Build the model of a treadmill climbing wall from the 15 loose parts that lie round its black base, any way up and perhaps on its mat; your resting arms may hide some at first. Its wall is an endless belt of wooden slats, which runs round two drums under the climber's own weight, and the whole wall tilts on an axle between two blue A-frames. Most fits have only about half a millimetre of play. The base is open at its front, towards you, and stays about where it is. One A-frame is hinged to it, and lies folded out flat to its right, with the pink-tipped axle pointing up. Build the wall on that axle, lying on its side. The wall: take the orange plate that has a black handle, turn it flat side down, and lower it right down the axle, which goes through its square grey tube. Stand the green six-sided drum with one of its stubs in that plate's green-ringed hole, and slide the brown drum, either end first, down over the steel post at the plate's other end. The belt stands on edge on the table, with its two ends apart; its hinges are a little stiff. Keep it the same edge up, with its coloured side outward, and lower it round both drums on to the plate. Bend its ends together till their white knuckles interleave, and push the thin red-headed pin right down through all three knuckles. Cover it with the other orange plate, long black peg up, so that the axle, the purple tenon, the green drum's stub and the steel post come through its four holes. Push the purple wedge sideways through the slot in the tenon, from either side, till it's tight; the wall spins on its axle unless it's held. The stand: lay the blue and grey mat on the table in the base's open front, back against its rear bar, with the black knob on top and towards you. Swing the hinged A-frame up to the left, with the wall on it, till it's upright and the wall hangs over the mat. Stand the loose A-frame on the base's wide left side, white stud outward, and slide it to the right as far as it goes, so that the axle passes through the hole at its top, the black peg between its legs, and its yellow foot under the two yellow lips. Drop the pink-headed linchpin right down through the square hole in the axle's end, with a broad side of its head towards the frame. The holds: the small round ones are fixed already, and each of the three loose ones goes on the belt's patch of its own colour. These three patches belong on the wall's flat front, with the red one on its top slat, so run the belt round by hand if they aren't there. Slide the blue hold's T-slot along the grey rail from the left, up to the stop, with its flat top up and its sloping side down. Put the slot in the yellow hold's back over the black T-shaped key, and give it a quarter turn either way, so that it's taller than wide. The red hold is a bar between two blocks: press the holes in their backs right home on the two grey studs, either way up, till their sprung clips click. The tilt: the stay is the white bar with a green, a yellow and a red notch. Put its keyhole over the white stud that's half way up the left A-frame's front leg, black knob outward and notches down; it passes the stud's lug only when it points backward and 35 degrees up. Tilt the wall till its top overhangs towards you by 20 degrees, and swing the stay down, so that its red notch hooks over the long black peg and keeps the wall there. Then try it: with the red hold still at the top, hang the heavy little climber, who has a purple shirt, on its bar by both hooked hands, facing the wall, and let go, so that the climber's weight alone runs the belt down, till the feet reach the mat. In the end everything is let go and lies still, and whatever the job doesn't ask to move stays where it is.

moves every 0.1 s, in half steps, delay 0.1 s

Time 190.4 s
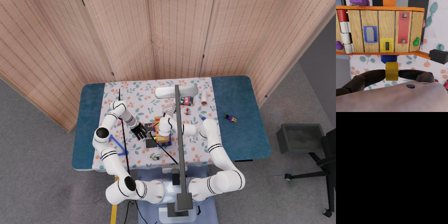C563 R499785386501598482487518597018e545729340 L468795358592512463497597525007e421716329

R475500490
R480506490
R481508490
R485506493
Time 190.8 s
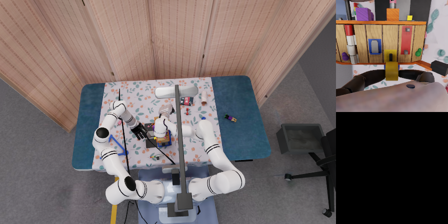C563 R495785384502598481488519597018e540728339 L468795358592512463497597525007e421716329

R485504493
R485504493
R485504493499500498490
R488504496
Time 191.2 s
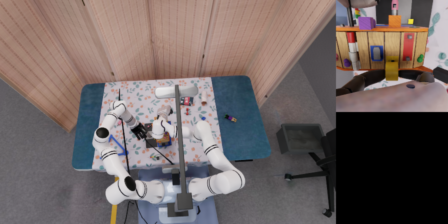C563 R492786383502598481488519597018e538729337 L468795358592512463497597525007e421716329

R492502496
R497502497
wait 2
R498506501498500501490
R499510503494500500490
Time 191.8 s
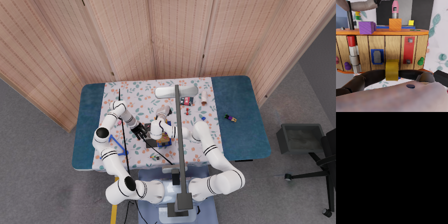C563 R491786383502598481488519597018e536728337 L468795358592512463497597525007e421716329

R499508503
R498506501
R499504498
R499506498
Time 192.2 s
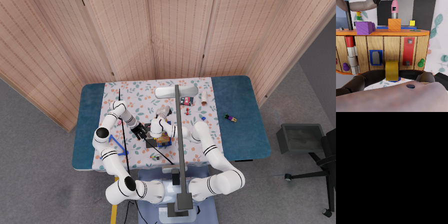C563 R491787383502598478488522597018e536728337 L468795358592512463497597525007e421716329

R500506500
R500508500
R501508497
R501508497
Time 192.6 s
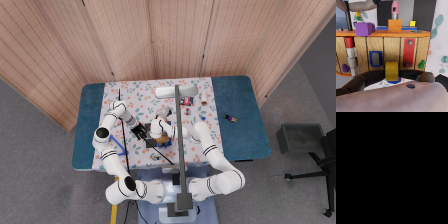C563 R491788383502598478488522597018e536729336 L468795358592512463497597525007e421716329

R502506499
R502506499
R500504500
hold
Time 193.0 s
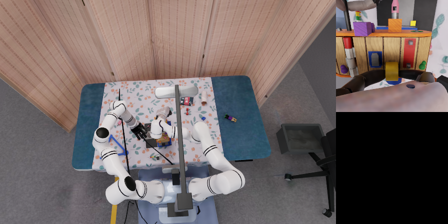C563 R491789382502598478488522597018e536730336 L468795358592512463497597525007e421716329

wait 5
R500500500501494502490
R500500500501486504490
R502500499499482504490
R502500499499480504490
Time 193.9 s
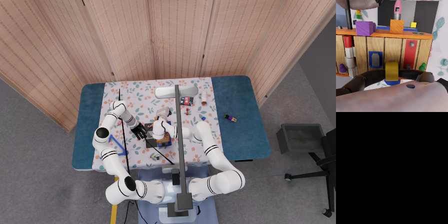C563 R491790382502598479481521596018e540731338 L468795358592512463497597525007e421716329

R502500499499478504490
R502500499499478504490
R502500499499476504490
R503500501498474507490
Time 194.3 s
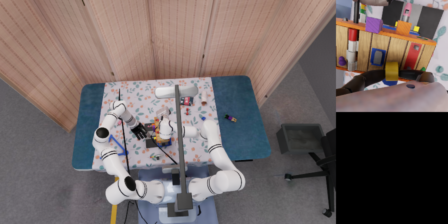C563 R491790382503598479465520592018e548733340 L468795358592512463497597525007e421716329

R503500501498472507490
R502500499498472507490
R502500499498472507490
R502500499499470509490
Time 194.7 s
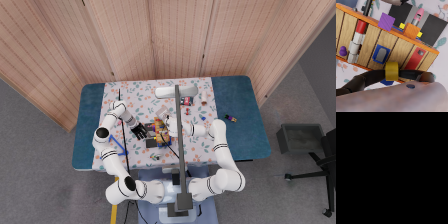C563 R491790382503598479446519582018e559735342 L468795358592512463497597525007e421716329

R502500499499470509490
R502500499499470509490
R502500499499470509490
R504500499498470507490
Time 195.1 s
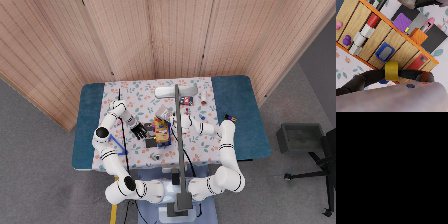C563 R490790382502598480428516567018e571736341 L468795358592512463497597525007e421716329

R504500499496468508490
R503500501497470510490e537508491
R503500501497472510490e530508489
R502502499496472508490
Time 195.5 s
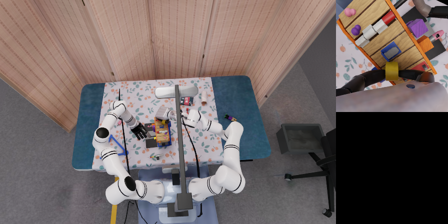C563 R490790382503598481413512547018e579737340 L468795358592512463497597525007e421716329

R502502499496472508490
R504500501496474508490
R504500499494474508490
R504502499494474508490
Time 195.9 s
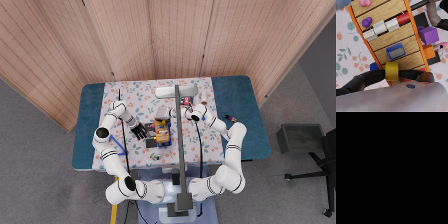C563 R491790382503598481404507526018e581737339 L468795358592512463497597525007e421716329

R501502497494476506490
R501500497496476506490
R501500497496476506490
R501502497496478506490
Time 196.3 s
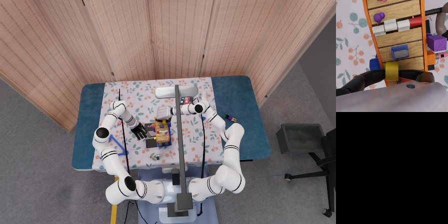C563 R491790383502598481400503506018e578739339 L468795358592512463497597525007e421716329

R501500497495480504490
R501500496495482504490
R501500496497484503490
R501500496497484503490
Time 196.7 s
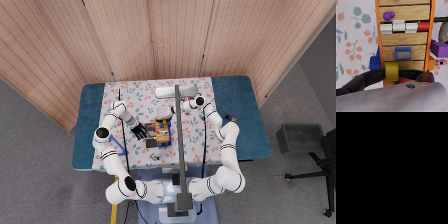C563 R491790383501598480400500492018e571737341 L468795358592512463497597525007e421716329

R501500496498490501490
R501500496
hold
hold
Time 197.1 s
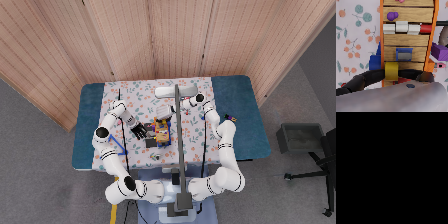C563 R491790382501598479401498486018e567735342 L468795358592512463497597525007e421716329

R501502497500500500514
R501502497500500500506
hold
hold
hold
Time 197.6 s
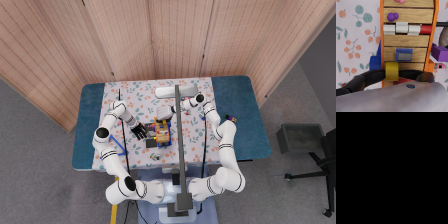C563 R491790382501598479401498486019e568735342 L468795358592512463497597525007e421716329

hold
R500498500500500500517
R501494502500500500517
R498474507500500500509
R496456514
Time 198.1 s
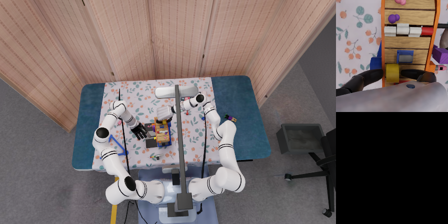C563 R491789382502598478401499486029e567735342 L468795358592512463497597525007e421716329

R491442533501510504500
R488442551501520504500
R486460569502530506500
R484480576502534506500
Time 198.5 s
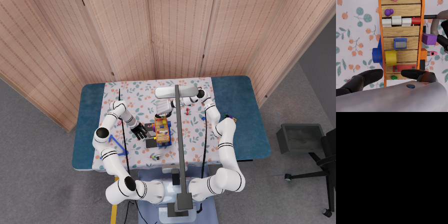C563 R490780388499597478400498495030e566730343 L468795358592512463497597525007e421716329

R491492552501524504500
R494492549501524502500
R498492565501532502500
R499492551503524503500
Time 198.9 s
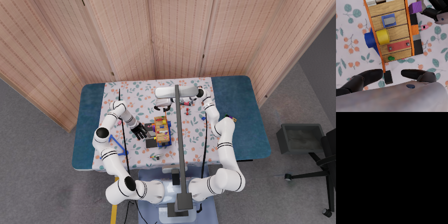C563 R489779400493597478401497516030e564728343 L468795358592512463497597525007e421716329

R504490552503524503506
R508492565503532501506
R507492550503524501500
R513490548504524501507
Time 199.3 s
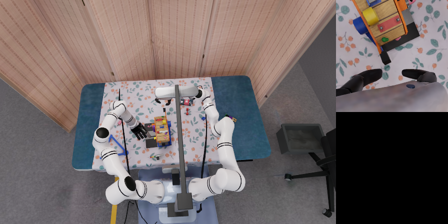C563 R490779411488597480406496534033e564728343 L468795358592512463497597525007e421716329

R520488561503532501506
R517488549504522501500
R521488548504524499506
R527486558502534499506
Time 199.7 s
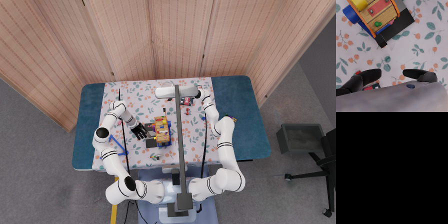C563 R493778420485597482414496551036e564727344 L468795358592512463497597525007e421716329

R522486545506522500505
R526486542506520500500
R537486550504532499500
R532486542506524498500
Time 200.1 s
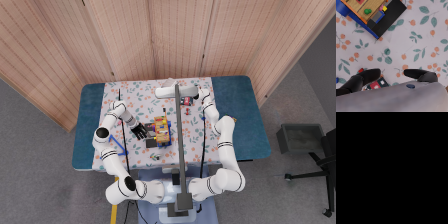C563 R499777428481597486426496567038e565726344 L468795358592512463497597525007e421716329

R532482535507520495500
R544482540504532499500
R535484534505520496500
R537484525506518494500
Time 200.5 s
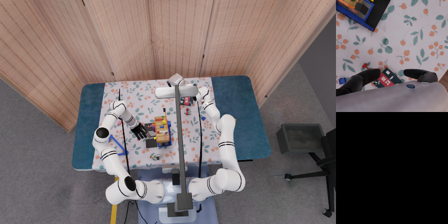C563 R507775436481598491441496580038e566722344 L468795358592512463497597525007e421716329

R547480526503534501500
R564480524507534495500
R566484513504534494500e527494499
R557498494504534499500e535508496
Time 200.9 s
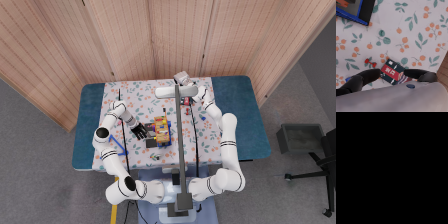C563 R517773440479598497462495592038e569719344 L468795358592512463497597525007e421716329

R547506483503536509500
R544522476503532509500
R547530477502532512500
R546538473500532513500
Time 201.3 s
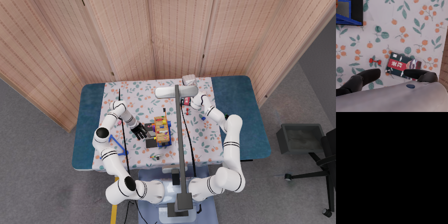C563 R527775437472596505488491599038e576723343 L468795358592512463497597525007e421716329

R548542472500534513500
R548542472500532511500
R547544471500532511500
R531528480501520508500
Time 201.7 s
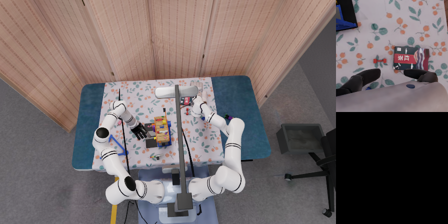C563 R537784431465593513514491599038e580730341 L468795358592512463497597525007e421716329

R531532478500518506500
R538536476499526509500
R536540475498522507500
R531538474500520506500e503542484
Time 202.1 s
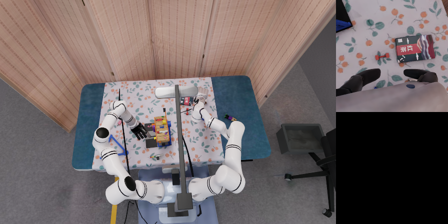C563 R545791427463591520531492595038e582736339 L468795358592512463497597525007e421716329

R536544470498522507500e501546480
R537548468496524508500
R535548468498524507500
R533550467500522506500
